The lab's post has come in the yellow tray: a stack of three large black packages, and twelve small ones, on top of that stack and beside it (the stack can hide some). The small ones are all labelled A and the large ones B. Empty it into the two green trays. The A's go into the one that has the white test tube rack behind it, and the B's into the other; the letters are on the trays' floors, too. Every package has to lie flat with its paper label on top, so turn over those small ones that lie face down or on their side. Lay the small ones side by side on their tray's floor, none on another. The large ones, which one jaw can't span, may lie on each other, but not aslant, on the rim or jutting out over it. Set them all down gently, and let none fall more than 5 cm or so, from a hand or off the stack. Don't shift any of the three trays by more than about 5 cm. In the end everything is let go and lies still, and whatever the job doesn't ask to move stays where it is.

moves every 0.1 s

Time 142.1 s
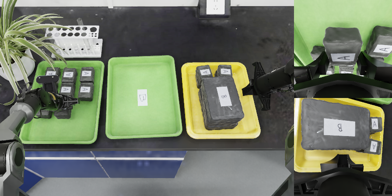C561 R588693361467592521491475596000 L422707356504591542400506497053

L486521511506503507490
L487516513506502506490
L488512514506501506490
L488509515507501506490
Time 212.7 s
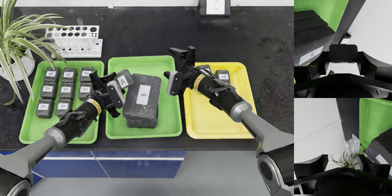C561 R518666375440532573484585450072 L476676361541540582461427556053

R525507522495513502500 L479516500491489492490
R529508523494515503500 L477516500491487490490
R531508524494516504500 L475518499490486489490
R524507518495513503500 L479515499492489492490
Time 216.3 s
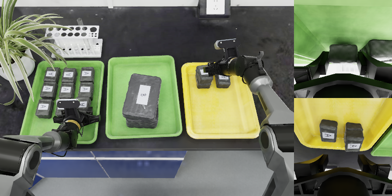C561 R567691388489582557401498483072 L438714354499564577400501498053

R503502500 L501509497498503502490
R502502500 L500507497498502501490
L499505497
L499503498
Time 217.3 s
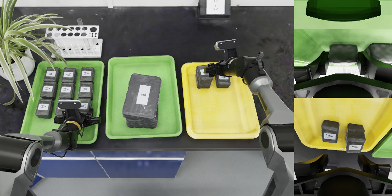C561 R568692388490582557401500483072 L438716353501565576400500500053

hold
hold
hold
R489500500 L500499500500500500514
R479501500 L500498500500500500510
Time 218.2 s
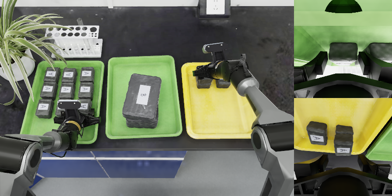C561 R559695387490582556402500483072 L438715353501565576400501500062

R493530499
R496530500
R496526500
R495522501
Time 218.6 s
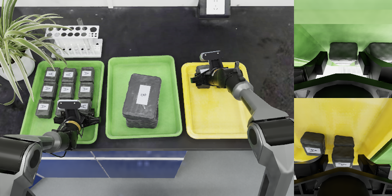C561 R559707387491583555402500483072 L438715353501565576400501500062

R495511501501500501460
R495503501501500501460
R495496501501500501460
R495493501501500501460
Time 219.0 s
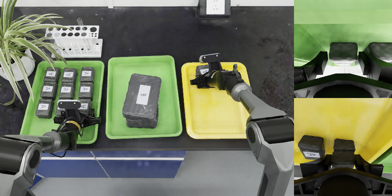C561 R559710387491583555402501483053 L439715353501565576400500501062

R495485500501500501460
R495476500501500501460
R490464498503497499490 L500491500
R486452497505494497490 L500482499
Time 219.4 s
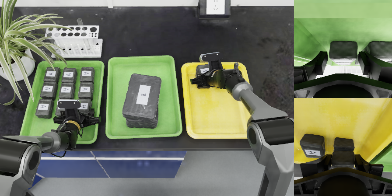C561 R558706386491583555402501482053 L438713353501565576400500501062

R478449495510489494490 L500474498500501502500
R472453493512485492490 L500471497500502503500
R469459491513482490490 L502476498502508508500
R468464490514481489490 L503482499504513512500
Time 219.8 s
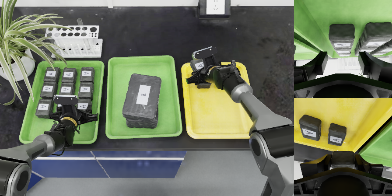C561 R551694384488578561406512467053 L438704352501564577400496505062

R468466491515481490490 L506488500506516515500
R468466492516482490490 L507490500506518516500
R467466492517482491490 L508491501507518516523
R466467492517482491490 L508490502508518516523
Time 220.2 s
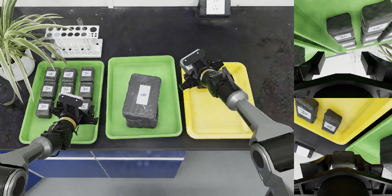C561 R541687380484571568417527452053 L440700353506559580405479523078

R465468492517481491490 L510489504509518515512
R464469492517481491490 L512488504510518515500
R463469493517481492490 L513486505510518514500
R462470493517481492490 L514484505511518514500
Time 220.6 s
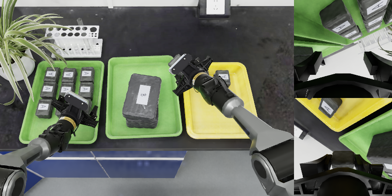C561 R532681378476564573432543441053 L443697354514553584416461538084

R461470494518481492490 L515482506512518513500
R460471493518482493490 L516481507513518513500
R459472494518482494490 L517479508513518512500
R458472494518482494490 L517476510514518512500
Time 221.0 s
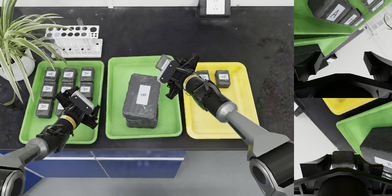C561 R521677376467555576449558436053 L448692356524546585432445549084

R457473495519481494490 L518473511515517511500
R456475495519481494490 L518472511515517511500
R455477496519481495490 L519471511515517510500
R454481497518482495490 L518471511516517510500
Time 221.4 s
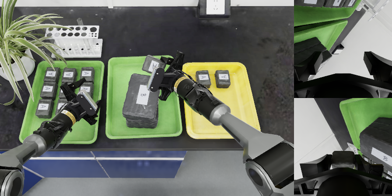C561 R509673374456546577469572438053 L453685359535538586451429551084

R453482498518482495490 L518470510516516510500
R453481498519482495490 L518471509516516510500
R452482498519482496490 L518473508515515510500
R453483498519482497490 L517474508515515509500
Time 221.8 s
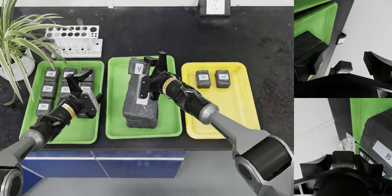C561 R496673374445539574487584447053 L458676361547529584472415545084

R455485498518483498490 L515477507514514508500
R460485498517485499490 L513482506512512507500
R465484497515487500490 L511486505509510505500
R475482497511491502490 L507492504505506502500
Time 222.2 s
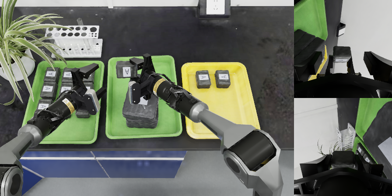C561 R487674374437533570500590457053 L462671363555524580487408537084

R479482497509492502490 L505495504504504500500
R480482497508493503490 L503497504503503500500
R480482497508493503490 L503497505503502500500
R481482496507494504490 L502497505503502499500
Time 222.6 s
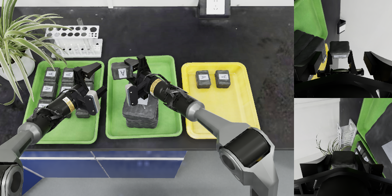C561 R483675374433531567506593463053 L464670363559524577494406533084

R482482496507494504490 L502497505503502498500
R482481496507494504490 L502497505503502498500
R482481497507494504490 L502497505503502499500
R484480497506495504490 L502497504
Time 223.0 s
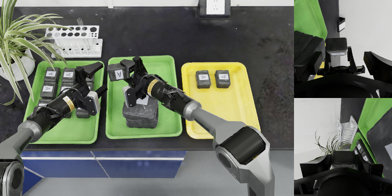C561 R479677374430530565510594467053 L465669363561522576499404529084

R488479497505497505490 L501497504501500497500
R490479496504498506490 L500498504500499496500
R491478497503498506490 L499498504499499495500
R492479497502499506490 L499498504499498495500
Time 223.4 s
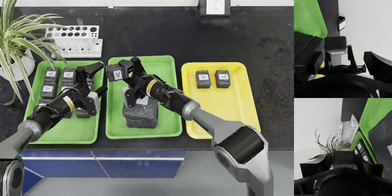C561 R478676374429529565511595470053 L465669363562522575500404528084

R493479497502499506490 L499498504499498495500
R494482497502499505490 L499498504499498496500
R496485498501499504490 L499498503499498496500
R498489499501500503490 L500498502
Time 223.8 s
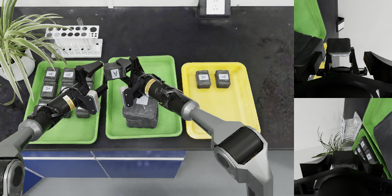C561 R477674373428526564507595470053 L464669364561521576496404529084

R500492500
R500495500
R501497500
hold
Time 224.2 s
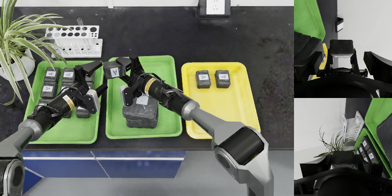C561 R476672373427524564506595471053 L464669364561520577495405529084

hold
hold
hold
hold
L505503504500502500500
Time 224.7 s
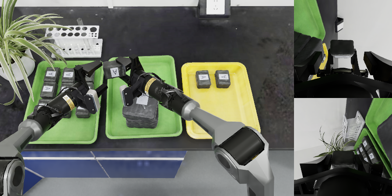C561 R476672373427524564506596471053 L464669365561520577495405529084

L509505508
L510505509500503500500
L509503508
L508501508
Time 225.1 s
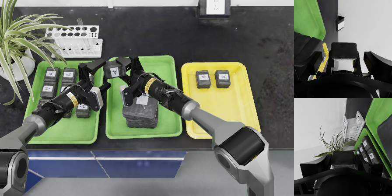C561 R476672373427524564506596471053 L467671367563520575495405530084

L508501507
L507501507
L505501506
L504501506
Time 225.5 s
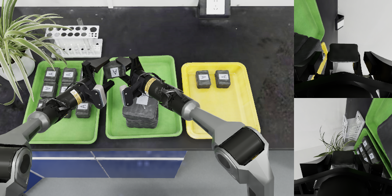C561 R476672373427524564506596471053 L470671370564520574494405530084

L504501506
L502501504501499502460
L500500502501499502460
L499500501501499502460
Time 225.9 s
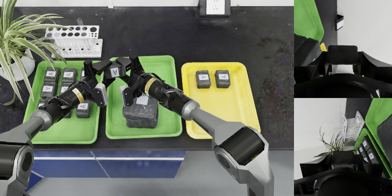C561 R476672373427524564506596471053 L471671371564519575494405530053

L499501500500500502460
L499501500500500502460
L499501500500500502460
hold
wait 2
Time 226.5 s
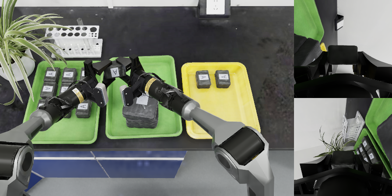C561 R476672373427524564506596471053 L471671371564519575494405530053

hold
R499500499500500500520
R500500499500500500520
R500500499500500500517
